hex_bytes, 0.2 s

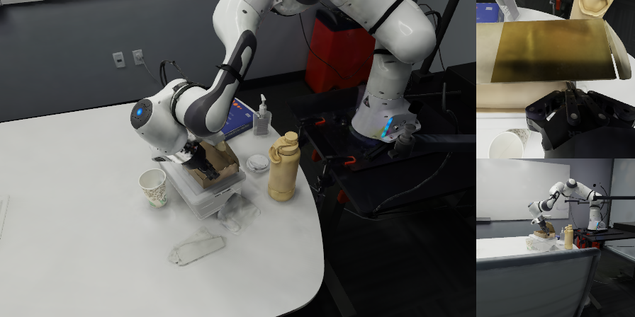R -70 761 701, 43 86 26, 56 -3 -83, 4. Camera 935, 0 70 71, 100 0 0

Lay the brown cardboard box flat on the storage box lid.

7DC7FE8448027F6811FFF
